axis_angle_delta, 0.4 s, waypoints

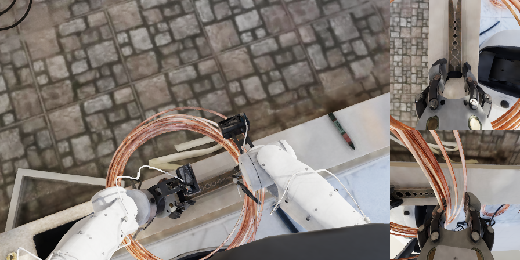R 375 -125 65, 21 -1 -98, 25 -96 6, 40. L 325 47 22, 16 -65 -74, -97 -24 0, 35. Camera 190 45 1203, 25 -4 -97, -14 -99 0

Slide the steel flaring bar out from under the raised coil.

right position: 0.0 0.0 0.0; rotation: 0.98 0.12 0.16 0.6; gripper: 0.0
left position: -1.6 5.0 0.0; rotation: 0.07 0.30 0.95 0.4; gripper: 1.8
